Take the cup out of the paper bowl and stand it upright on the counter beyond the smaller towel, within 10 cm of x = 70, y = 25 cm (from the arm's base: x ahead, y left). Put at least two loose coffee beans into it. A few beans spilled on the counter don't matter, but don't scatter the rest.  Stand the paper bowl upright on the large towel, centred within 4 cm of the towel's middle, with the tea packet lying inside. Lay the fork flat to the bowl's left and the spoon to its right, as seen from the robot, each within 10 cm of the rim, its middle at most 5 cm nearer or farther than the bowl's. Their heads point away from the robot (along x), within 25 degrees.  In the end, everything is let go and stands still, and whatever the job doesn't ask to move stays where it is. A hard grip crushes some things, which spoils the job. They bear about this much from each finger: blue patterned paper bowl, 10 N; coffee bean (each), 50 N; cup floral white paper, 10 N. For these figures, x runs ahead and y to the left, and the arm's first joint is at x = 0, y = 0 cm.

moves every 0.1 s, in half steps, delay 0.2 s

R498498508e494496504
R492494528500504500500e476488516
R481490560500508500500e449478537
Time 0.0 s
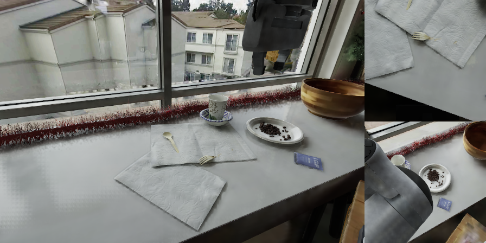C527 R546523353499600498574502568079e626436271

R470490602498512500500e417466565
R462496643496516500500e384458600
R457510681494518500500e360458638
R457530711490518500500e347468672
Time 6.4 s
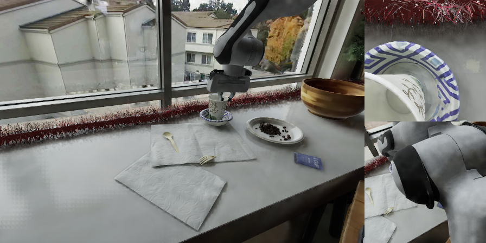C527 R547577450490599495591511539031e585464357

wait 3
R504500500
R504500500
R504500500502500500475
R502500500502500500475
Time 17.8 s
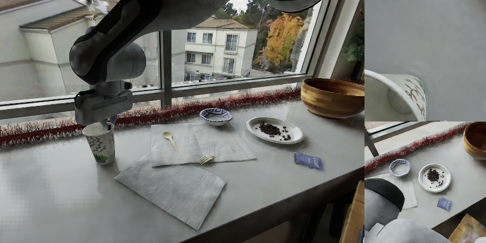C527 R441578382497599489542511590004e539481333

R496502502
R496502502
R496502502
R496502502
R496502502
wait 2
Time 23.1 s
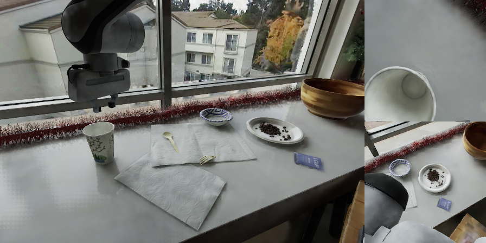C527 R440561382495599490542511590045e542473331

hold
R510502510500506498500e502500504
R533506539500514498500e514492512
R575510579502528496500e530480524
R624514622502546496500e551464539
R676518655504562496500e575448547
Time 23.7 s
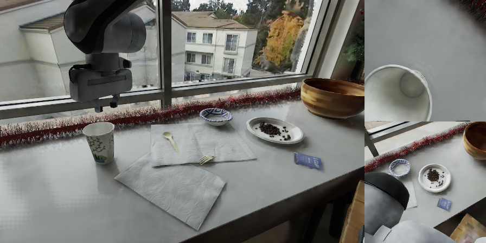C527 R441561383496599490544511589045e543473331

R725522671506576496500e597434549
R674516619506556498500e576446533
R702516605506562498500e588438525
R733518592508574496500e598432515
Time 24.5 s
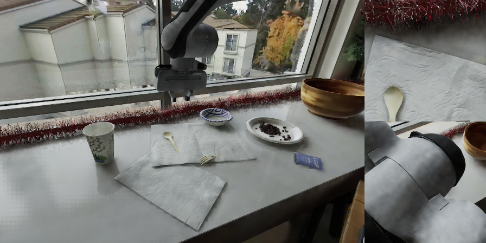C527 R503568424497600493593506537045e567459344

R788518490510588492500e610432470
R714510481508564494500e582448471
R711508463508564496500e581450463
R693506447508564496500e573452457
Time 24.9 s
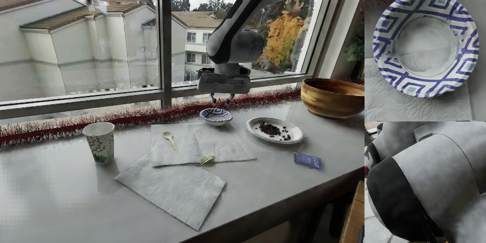C527 R545572429498600495600502496045e582451344

R691508431508568494500e571454451
R679506427508562494500e565458451
R643502434508550496500e553466455
R589496453508532496500e533476464
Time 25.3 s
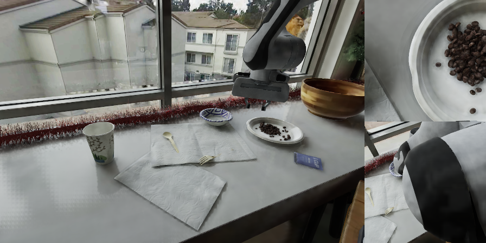C527 R576575421499600496592500462045e593445339

R538492477508516498500e514484476
R506492496508506498500
R492494508508500498500
R492496514508498498500
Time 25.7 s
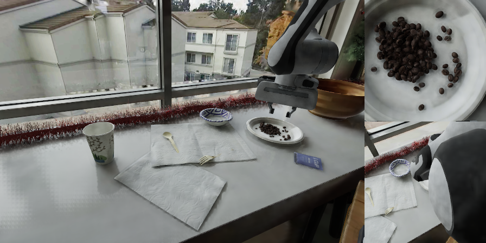C527 R592576413499600496584499445045e600441334

R492498516508496498500
R492498516508496498500
R492498516506496498500
R492498516506496498500
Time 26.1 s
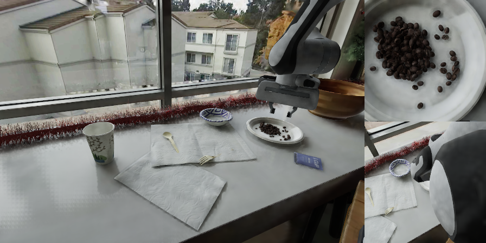C527 R592575412499600497583499444045e600441333

R492498516506496498500
R492498516506496498500
R492498516506496498500
R492498516506496498500
R492498514506496498500
R494500512
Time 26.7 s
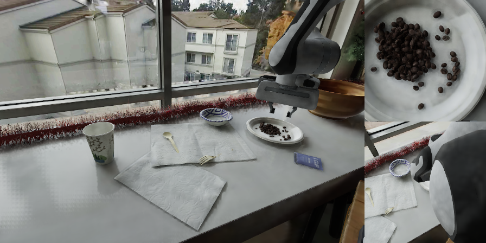C527 R592575412499600498583500444045e600441333

R496500508
R498502506
R500502506
R500502506
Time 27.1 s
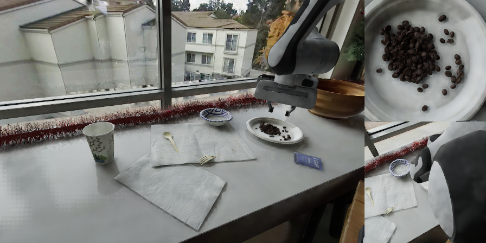C527 R591575413500600500584500445045e599441333

R500502504
R500502504
R500502504
R500502504
R500502504
R500502504
R500502504
R498522506500500500484
R498540510500500500484
R498560512498500500495
R498574514498500500508
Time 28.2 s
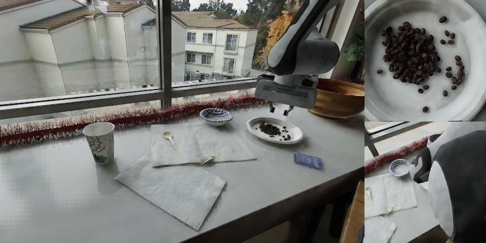C527 R591575414500600501584501445027e599441334

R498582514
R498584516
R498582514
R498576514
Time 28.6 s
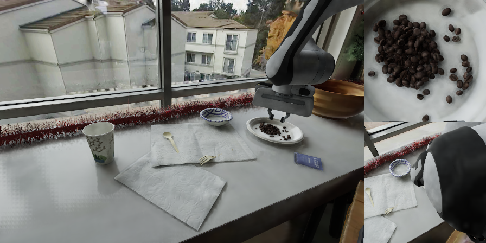C527 R591583414500600500584500445028e599445340

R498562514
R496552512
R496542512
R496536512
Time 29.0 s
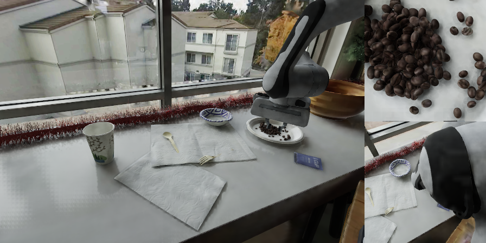C527 R591593414500600500584500445028e598450347

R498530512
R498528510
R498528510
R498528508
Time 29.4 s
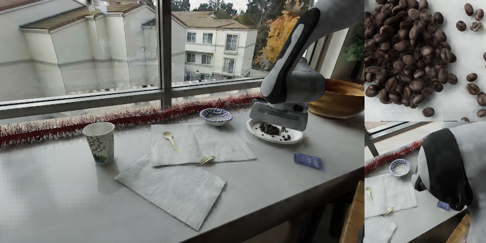C527 R591597414500600500584500445028e597453350

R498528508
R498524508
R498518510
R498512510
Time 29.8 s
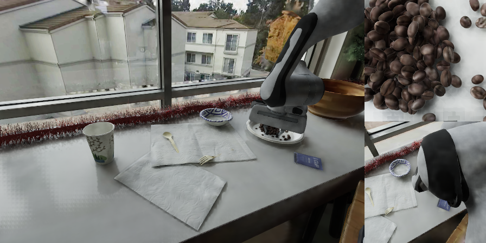C527 R591600414500600500584500445028e597455352

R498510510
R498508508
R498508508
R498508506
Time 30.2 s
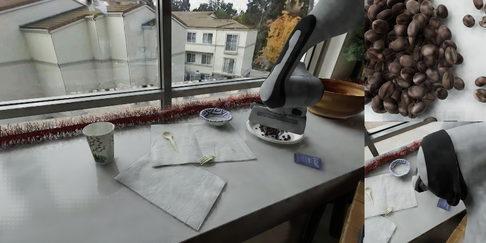C527 R591601415500600500584500446028e597456353

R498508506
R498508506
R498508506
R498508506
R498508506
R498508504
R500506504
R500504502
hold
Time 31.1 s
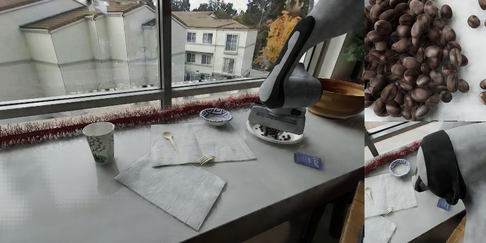C527 R591601415500600500584500446028e597457353

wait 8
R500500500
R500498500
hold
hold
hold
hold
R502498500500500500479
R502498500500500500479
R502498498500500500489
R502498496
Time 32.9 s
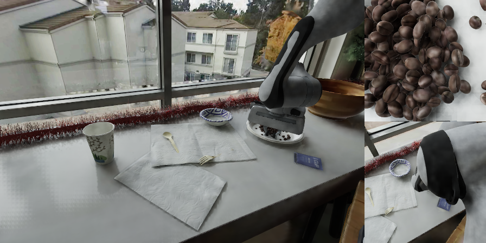C527 R591601416500600500584500445012e597457354

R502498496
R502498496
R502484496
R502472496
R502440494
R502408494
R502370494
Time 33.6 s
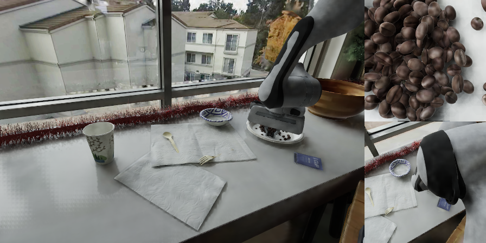C527 R591601416500600501584500445007e597456353

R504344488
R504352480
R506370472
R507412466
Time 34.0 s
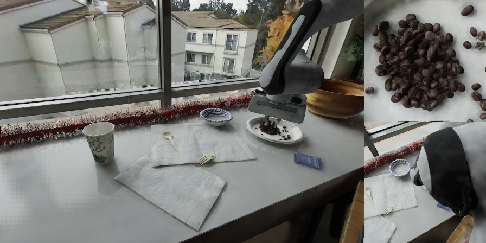C527 R590589419500600501584501445007e598450347

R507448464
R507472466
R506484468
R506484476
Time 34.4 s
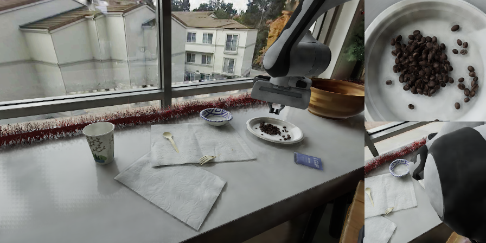C527 R590577419499600501584501445007e599443338

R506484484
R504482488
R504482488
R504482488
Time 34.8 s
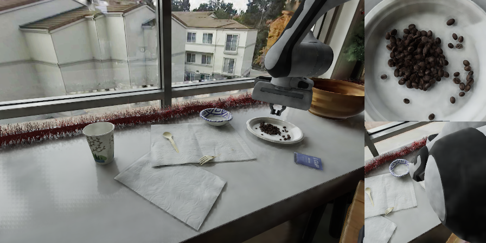C527 R590577417499600500584501445007e599443337

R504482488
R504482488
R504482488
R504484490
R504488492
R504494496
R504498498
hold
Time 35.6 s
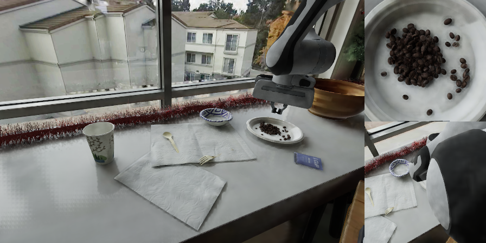C527 R591575416499600500584501445007e599441335

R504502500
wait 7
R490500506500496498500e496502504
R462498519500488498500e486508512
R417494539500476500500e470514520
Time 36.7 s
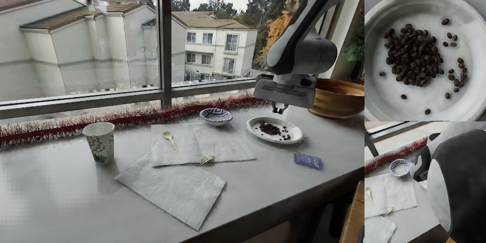C527 R591575415500600500584500445007e599441334

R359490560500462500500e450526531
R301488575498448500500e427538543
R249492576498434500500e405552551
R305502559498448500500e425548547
